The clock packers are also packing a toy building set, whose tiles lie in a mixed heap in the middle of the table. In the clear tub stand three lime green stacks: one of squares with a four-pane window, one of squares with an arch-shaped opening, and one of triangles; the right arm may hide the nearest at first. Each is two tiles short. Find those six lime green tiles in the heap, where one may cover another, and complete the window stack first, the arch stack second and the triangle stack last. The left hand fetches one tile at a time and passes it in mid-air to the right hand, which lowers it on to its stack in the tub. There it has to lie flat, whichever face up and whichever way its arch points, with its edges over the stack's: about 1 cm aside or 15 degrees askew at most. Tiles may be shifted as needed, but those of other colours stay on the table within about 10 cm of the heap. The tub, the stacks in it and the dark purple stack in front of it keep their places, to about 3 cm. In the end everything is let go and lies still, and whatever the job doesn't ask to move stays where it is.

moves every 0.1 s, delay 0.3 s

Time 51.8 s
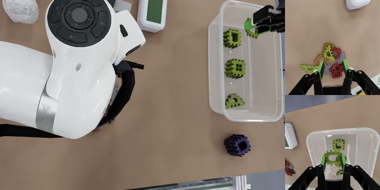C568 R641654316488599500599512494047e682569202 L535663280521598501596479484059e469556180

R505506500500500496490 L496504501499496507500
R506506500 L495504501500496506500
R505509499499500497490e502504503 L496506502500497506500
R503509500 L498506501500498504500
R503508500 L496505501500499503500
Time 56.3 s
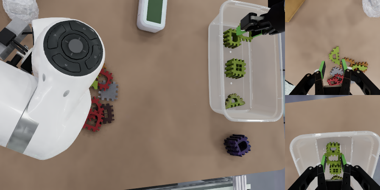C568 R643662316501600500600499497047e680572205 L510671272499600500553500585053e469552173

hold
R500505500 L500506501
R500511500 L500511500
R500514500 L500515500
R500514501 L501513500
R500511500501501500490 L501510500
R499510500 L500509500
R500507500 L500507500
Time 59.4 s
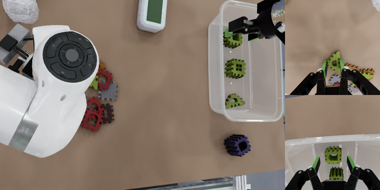C568 R643668316500600502600500496088e681572205 L510676272500600501553499585040e470554175

R496446494499502507500 L543469496500513488490
R491458490499502507500 L541481497500512488490
R489467486498503507500e506492488 L534485500501510490490
R487472485498503507500e507493489 L530486500501509490490
R493484492499502504500 L518492500501505494490
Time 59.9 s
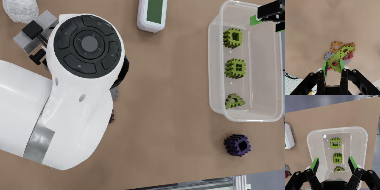C568 R641641314492600501599508492088e680566199 L527657271516599501566489574040e468551169

R490487487499502505500 L518492500501506494490
R481487481499503508500 L522490500502508492490
R480481476499504510500 L529486499502509489490
R481485474498505511500 L527488500503510490490
R477491474497505513500 L527487500504510489490
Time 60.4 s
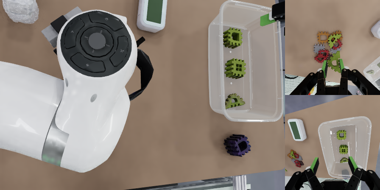C568 R634631307480598499597520487088e682561193 L539652271529596501574477564040e469551169

R481495479498504511500 L523490500503508490490
R481494478498505512500 L523490500504509489490
R477494475496506515500 L525488500506511488490
R485497481497505511500 L520491500504508491490
R485497483497504512500 L519492500505508491490
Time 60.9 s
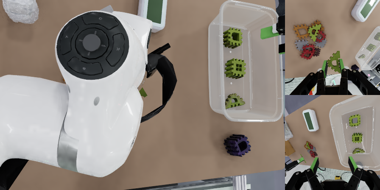C568 R624625295460592497590538477088e685555183 L551646271545589502578460548040e469551168

R477493479496505516500 L522489501507511488490
R477494475494507519500 L527487500508511484490
R481495477494507518500 L524489500509511485490
R479494480494505518500 L521489501510511485490
R479494482494505518500 L521488499510510486490
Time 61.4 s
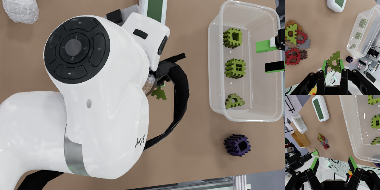C568 R614623283437577494573557464088e693555175 L563640270562578502575440528040e470551169

R480495485493505518500 L518488501511509486490
R480495486492505518500 L516488501511509485490
R481495489492504518500 L515488501512508485490
R482494491492503518500 L514488500512508485490
R483495493492503518500 L513488500512507485490
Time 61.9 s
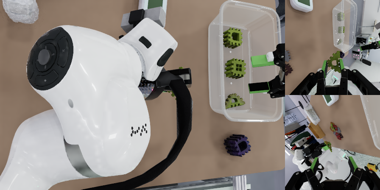C568 R603620274415552492548571448088e706562172 L573634270580560503560420500040e469552170

R483496495492503518500 L511488500513507485490
R484497496492502517500 L509489502513506486490
R485496497492501516500 L510488500513505485490
R486496499493501514500 L509489501514504485490
R486496499494501513500 L508490501514504485490
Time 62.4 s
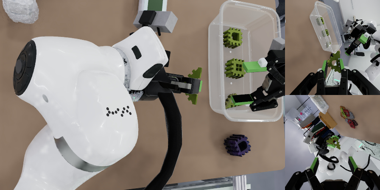C568 R595618269403521490522571434088e716574176 L579628270592538503538411473040e469553173

R487497499495500511500 L507490501514503486490
R488497500496500510500 L507489502515502485490
R490497501497500507500 L506490502514501486490
R491497501498500506500 L505492501511501488490
R495498501499500503500 L503494502507500493490
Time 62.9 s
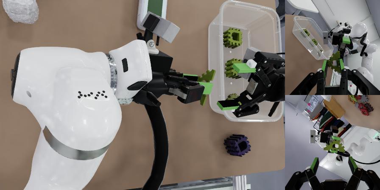C568 R587617268401498489507566425088e721586183 L583623270599514504514416447040e468554177

R495498501 L503494502504500495490
R495497501500501501500 L504492501503500496490
R494497500 L503493502503500496490
R494498500 L501496503
R494498500 L501498502
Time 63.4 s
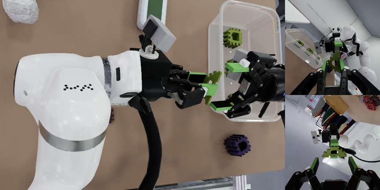C568 R584617268401493489504564423088e722590186 L585620270600502503503422437040e468556180

R495498501 L501498502
R497498501 L501498502
R500497501 L500498502
R501497501
R501498501
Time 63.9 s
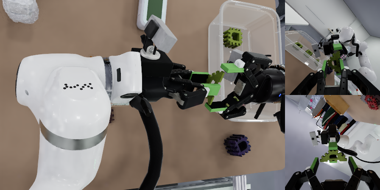C568 R581617267401493490504564423088e721591187 L585620271600500504502423436040e468556180

hold
hold
hold
hold
R500500500500500501460
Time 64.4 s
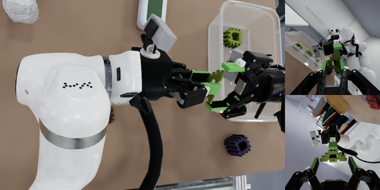C568 R582616267401492490503564423088e721591187 L585619271600500504502423436040e468556180

R501500500500500501460
R501500500500500500460
R500500500500500500460
R500500499500499499460
R500500499500499500460
R500500499500499500460
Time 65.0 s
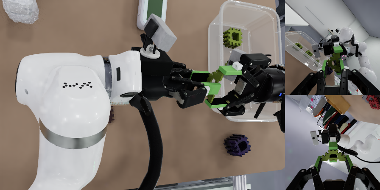C568 R582616268401492490502564423073e721591187 L585619271600499504502424436040e468556180

hold
hold
L500500500500500500514
L500500500500500500513
R511501501 L488500500500500501513
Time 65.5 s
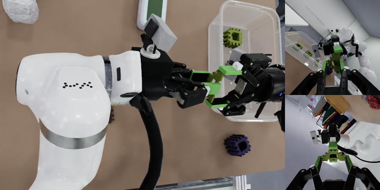C568 R582616268401492490503564423073e721591187 L585619271600499504502423436040e467556180

R524502503500501499490 L476501500500500501508
R537503502502500496490 L467504499499500502500
R538504499504499493490 L467507499498501502500
R535505500505499491490 L469509500499501503500
R521502501503500494490 L480505500
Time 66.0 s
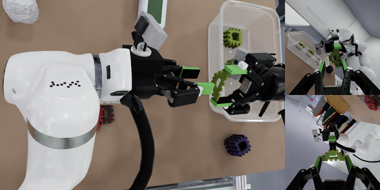C568 R590617268401493489504565424073e723590184 L577620271600501504503423436053e466555179

R522503498503499493490 L481508501498501504500
R528506497506498490490 L480514502497501507500
R535506497506498488490 L473516505497500508500
R535504495506498488490 L475516505495500510500
R532508494508497487490 L478518504494501512500
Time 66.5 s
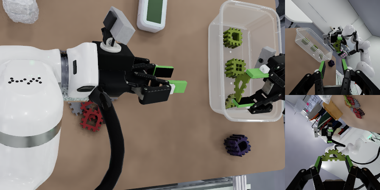C568 R604620268401509487516571431073e723583175 L565626273600508504509421439053e462554177

R527506496507498489490 L482515505496501511500
R528506495506497489490 L482515505495500512500
R530510494508496487490 L481519506493499515500
R524507497506497490490 L485512505496499512500
R523509497506497489490 L485512504495499512500
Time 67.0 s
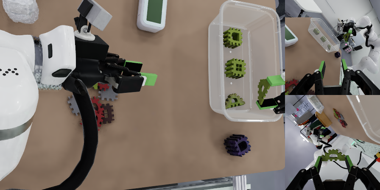C568 R621624266406531485534574442073e721574166 L553634276596527502524418447053e461553176

R524518496508495486490 L482518504493498516500
R527522496509494483490 L479519506493498520500
R523522496508493484490 L482517506493497519500
R517525497508493484490 L485519504493496519500
R514524499508492484490 L486520504494496519500
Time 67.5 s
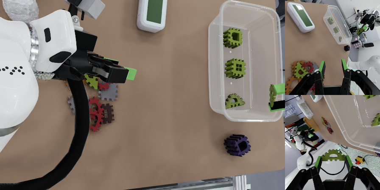C568 R634632264418556484557571457073e716567162 L543643279585552501547422458053e462553176

R511523499508492483490 L488519504494496519500
R509523500507492483490 L490518504494496519500
R506522500507492484490 L492517503495495519500
R505521501507491484490 L493517503495494519500
R505518501506491484490 L494517502496494519500
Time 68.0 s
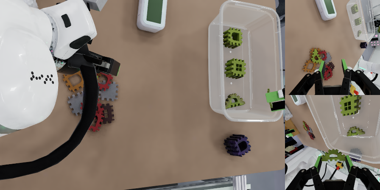C568 R642644263442579483581554478073e708560162 L536653280564577498574438472053e464554176

R504518501505490484490 L494516502496494519500
R503516501505490484490 L496513502497494519500
R503516501505490484490e467485505 L496512501497494519500
R503514501504490484490e465485505 L497511502498494517500
R502513501503491484490 L497511501498495514500
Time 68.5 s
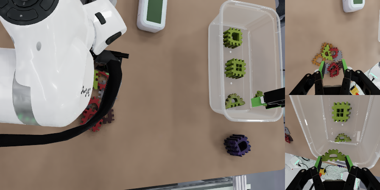C568 R644654263471594484596529500073e696553165 L534661281535594496593465486053e469556179

R500507501502495491490 L497507501499497509500
R502507501501497494490 L497505501500498506500
R505506501501496495490 L497504500500498505500
R502508501501495493490 L498506499499498505500
R499507501501498496490 L500506500500499504500
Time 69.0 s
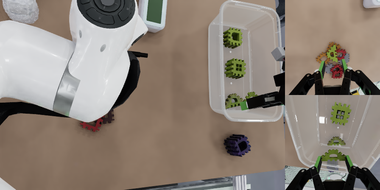C568 R645660263494599487599508514073e683548167 L533666282515599495599484494053e475560183

R501508501 L499506501
R502507501 L499505500
R500504501 L498503500
hold
hold
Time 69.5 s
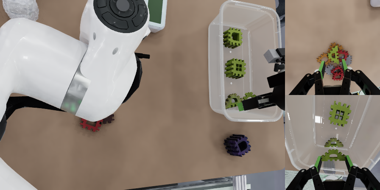C568 R646663263501599487598501518073e679547168 L533669281511599495599489496053e476561183

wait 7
R500507500 L501505500
R501513501 L501510500
R500518501 L502513500
R500517502 L502512501
R500515502 L502509501
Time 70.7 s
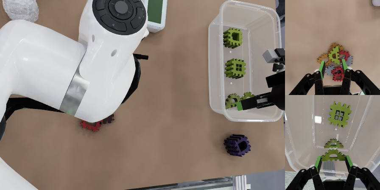C568 R646666263500599488598502518073e679548169 L533671281510599495599490496053e477561184

R500514502 L501509500
R500513501500500499490 L501508500
R500513500 L501507500
R499508500 L502504501
R499506500 L501504500
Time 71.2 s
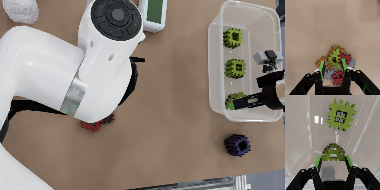C568 R646673264501599487598501518073e679549173 L533676281510599495599490496053e477562185

R500507500 L501504500
R499508499 L501505500
R499508499 L502505501
R500507500 L502505501
R500507500 L502503501
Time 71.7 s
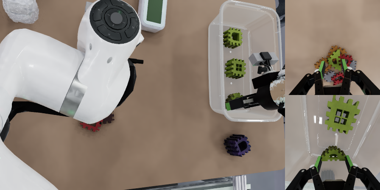C568 R646677264501599487598501518073e680550176 L533678281510599495599490496053e478563186

R499504500 L501502501
R499502499
R499502499
R499502499
R499502499
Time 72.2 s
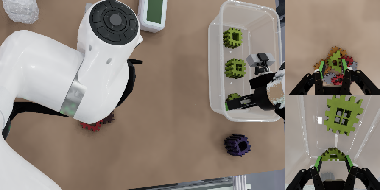C568 R646679264501599488598501518073e681551177 L533679281510599495599490496053e478563186

R499502499
R499502499
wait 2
R499502499500499500515 L501500499500500501460
R499502499500499500515 L501500499500500501460
R499502499500500500515 L500500500500500501460
R501500500501500500509 L499500500500500500460
R501487501 L498488500500500500460
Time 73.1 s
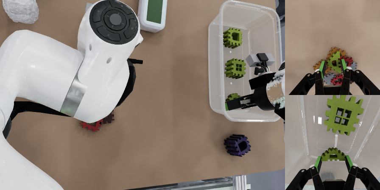C568 R646679263502599488598501519079e681551176 L534679281510599495599490496041e478563186

R500475500 L498477500500500500460
R500456499499501503500 L506458498500501498460
R499445498498502505500 L513450496500503496490
R501440498498504509500 L526456491501505491490
R499441497498505511500 L532466489501506488490
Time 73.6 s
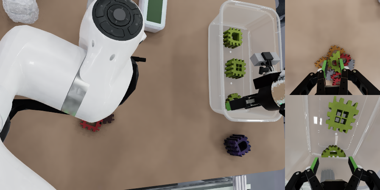C568 R645670264500599489598502518088e681549172 L534670281511599496599489496040e477561184

R494452498498506513500 L529480489501506487490
R492462498497506512500 L523484492502506488490
R487468500497505511500 L520485493502506489490
R492479500498502506500e501500496 L513491494501504493490
R489479500498503507500e501500498 L514491495502504492490
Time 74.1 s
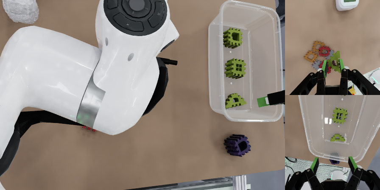C568 R644643264480597486597522508088e689549162 L548653278529596497594471485040e474557178

R479478501497505510500 L517488495503505489490
R477473503498505512500 L519486492503505488490
R475478503497505513500 L518486492503506488490
R469484503496506514500 L519486494504506486490
R473489504496505511500 L515489495504505488490
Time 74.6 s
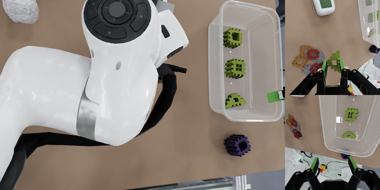C568 R636630265463591484593538500088e692550162 L557647275544590497586456475040e473555176

R473491505496505512500 L515489494505505488490
R468491505495506515500 L519487493506506485490
R477495504497504511500 L513490495504504489490
R478497503496504511500 L510492496504504489490
R472493504495506515500 L514486496507506485490
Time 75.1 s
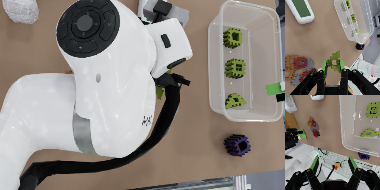C568 R621624267440578482580559486088e697553165 L567640273564577499570441461040e471553174

R467494504493507519500e514512511 L517484495508506481490
R470496503493507518500e514513510 L514487495508505483490
R473495502493506518500 L513486497509504483490
R474495502494505518500 L512486497509504482490
R476496501493505518500 L510488497510504482490
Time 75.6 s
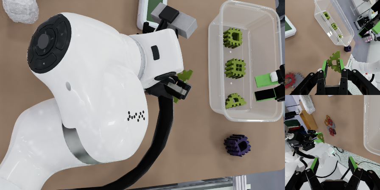C568 R607621268420557482560575471088e704560171 L574634271581558500549431447040e469553173

R478496501493505518500 L510488498510504483490
R479496500493504518500 L509489499510502483490
R481497500493504518500 L509490499510502483490
R483497500493503517500 L507491499510501483490
R484497500493503517500 L507490500510501483490
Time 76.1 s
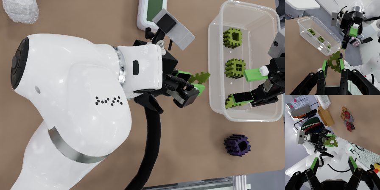C568 R595619268405526484530584455088e713571177 L580626271595530502523431431040e468554176

R485497500494502514500 L506491500508500486490
R487498500496502511500 L505493499506499490490
R492498500498501505500 L503495499504499495490
R494498500499501503500 L502496499502500497490
R494498500 L502496500501500498490
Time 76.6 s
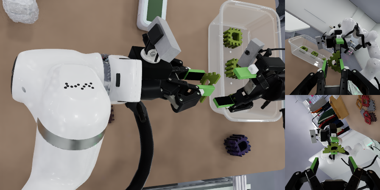C568 R587618267401498487506583444088e719584184 L584621271600504503505440420040e467556180

R492498500499501502500 L503496500501500497490
R494498500 L503498500
R495498500
R495498500
R493498500
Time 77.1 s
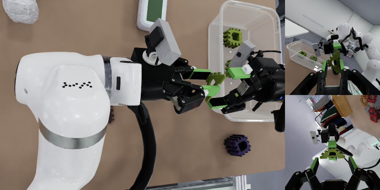C568 R584618267401494488502581442088e720587186 L585619271600500503502442418040e467556181

R495499500
hold
hold
hold
hold
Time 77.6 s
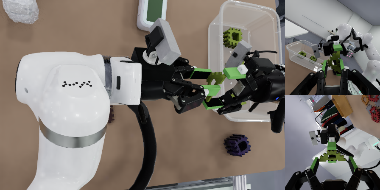C568 R582618266401494488503582442088e719587187 L585619271600499503502442418040e467557181

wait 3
R500499500500502498460
R500499501499504496460
R500499500499503496460
R500500500500501498460
R499500500500499500460
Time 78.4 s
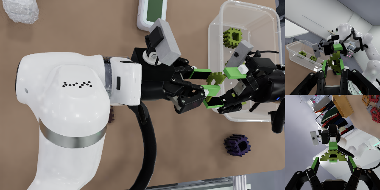C568 R582617267401496491502581442075e719586186 L585619271600500503502442418040e467557181

R499500500500499501460
R499500500500499501460
hold
hold
hold
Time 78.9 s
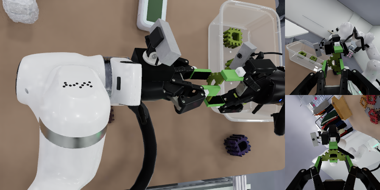C568 R582617267400497491503581442073e719584185 L585619271600500503502442418040e467557181

hold
L500500499500500500520
L500500499500500500520
R511500500 L494500499500500500520
R524501503 L489500500500500500513
R537502502501501498490 L487499499
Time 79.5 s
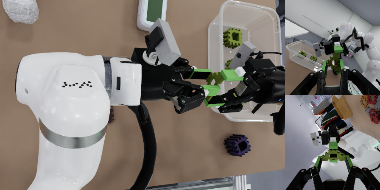C568 R581617266401497490503581442073e720584184 L585619271600500503503442418046e467556181

R539503500501500496490 L491500498
R536504499501500495490 L493500498
R522502500 L495500498
R523504499502500496490 L494499498
R528507498503499493490 L495500498
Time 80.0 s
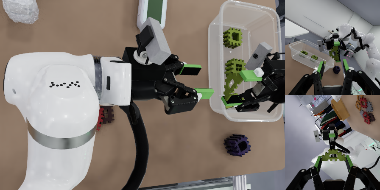C568 R597618267400501491506582443073e722582177 L581620271600500504503442418060e466556179

R536506498503499492490 L494500499
R537505496504499491490 L493500499
R533508495506498488490 L493499498
R528507496505498488490 L494499498
R529507496505498488490 L495500498
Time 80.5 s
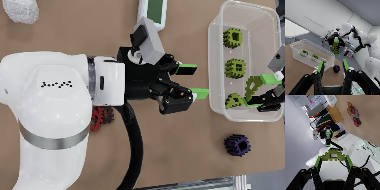C568 R612621267401513490516584448073e722577169 L578620271600500504503442418060e465555179

R531512496506497486490 L495500498
R525509497505498489490 L495500498
R524511497505497488490 L495499498
R525519496507496485490 L495500498
R519513498504497489490 L496500499
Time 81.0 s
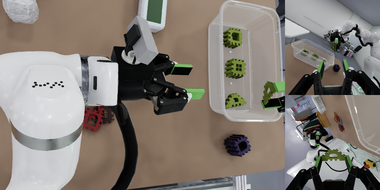C568 R627625265407536488538583459073e718569162 L575619271600500504503442418060e464555178

R515512498504497490490 L496500499
R516522498506495486490 L496500498
R519528499507495482490 L495499498
R514525499507494482490 L494499498
R511525499507494482490 L495499499
